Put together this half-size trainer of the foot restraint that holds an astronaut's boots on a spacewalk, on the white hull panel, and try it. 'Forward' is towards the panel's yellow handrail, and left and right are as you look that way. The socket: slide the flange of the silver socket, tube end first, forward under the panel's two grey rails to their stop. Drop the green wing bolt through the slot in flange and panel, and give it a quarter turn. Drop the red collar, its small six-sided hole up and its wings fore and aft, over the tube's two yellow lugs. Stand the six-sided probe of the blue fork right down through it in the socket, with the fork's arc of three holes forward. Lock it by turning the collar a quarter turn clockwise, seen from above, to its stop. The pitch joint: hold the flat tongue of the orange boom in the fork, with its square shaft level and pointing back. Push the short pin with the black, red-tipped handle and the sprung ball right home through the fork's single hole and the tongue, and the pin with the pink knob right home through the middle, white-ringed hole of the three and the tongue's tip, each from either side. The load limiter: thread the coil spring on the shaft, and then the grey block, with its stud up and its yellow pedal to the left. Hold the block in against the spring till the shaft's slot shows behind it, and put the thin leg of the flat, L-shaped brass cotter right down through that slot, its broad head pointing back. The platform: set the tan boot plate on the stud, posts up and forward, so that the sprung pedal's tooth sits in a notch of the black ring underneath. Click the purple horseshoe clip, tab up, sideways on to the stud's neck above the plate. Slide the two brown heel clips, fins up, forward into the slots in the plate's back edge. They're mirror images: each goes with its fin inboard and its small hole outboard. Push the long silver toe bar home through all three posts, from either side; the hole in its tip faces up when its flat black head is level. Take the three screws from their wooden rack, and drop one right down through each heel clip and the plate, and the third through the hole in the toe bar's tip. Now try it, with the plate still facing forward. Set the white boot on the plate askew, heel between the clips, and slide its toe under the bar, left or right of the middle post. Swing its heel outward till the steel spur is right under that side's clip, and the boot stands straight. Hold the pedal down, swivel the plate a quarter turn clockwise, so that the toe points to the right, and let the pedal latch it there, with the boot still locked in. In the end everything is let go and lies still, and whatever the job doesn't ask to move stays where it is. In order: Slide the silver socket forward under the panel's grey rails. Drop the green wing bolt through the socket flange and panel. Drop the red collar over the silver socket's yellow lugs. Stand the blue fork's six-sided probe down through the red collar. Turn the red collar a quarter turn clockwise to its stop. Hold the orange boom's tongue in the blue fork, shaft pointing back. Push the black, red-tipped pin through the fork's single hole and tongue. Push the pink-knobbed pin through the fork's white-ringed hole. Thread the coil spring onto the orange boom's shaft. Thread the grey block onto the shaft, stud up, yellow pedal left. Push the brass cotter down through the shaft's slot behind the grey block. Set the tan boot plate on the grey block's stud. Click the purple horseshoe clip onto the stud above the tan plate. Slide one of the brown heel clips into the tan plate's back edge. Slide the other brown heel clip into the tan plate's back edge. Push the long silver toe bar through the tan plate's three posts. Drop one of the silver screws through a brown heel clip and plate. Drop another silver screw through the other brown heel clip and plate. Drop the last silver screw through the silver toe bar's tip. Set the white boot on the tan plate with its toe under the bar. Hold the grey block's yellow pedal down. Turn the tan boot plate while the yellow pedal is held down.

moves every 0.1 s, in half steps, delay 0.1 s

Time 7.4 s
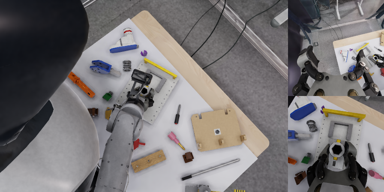C575 R507762323525570567594500465043e476696207 L481697400573559535544499410121e401691314

R503502503497504497504
R507508503495506496500
R502514504
R499516502
R500514503
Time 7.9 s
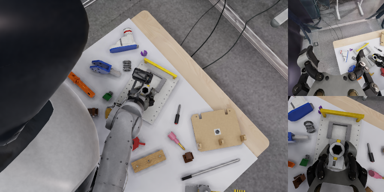C575 R508763324528571565592498462043e476696209 L481697400573559535544499410121e401691314

R502512501
R500512500
R501510498
R503510500
